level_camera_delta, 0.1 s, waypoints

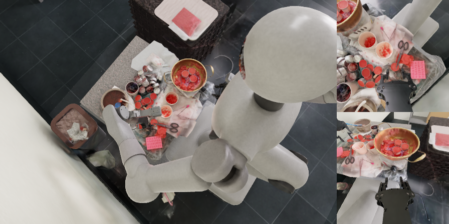R 264 1175 425, -74 62 27, 35 1 94, 44. L -86 1181 263, 49 87 10, 19 1 -98, 44. Camera 1243, 1 97 25, 100 -1 0

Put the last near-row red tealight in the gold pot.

R500500500500501500499 L517520504500501500501
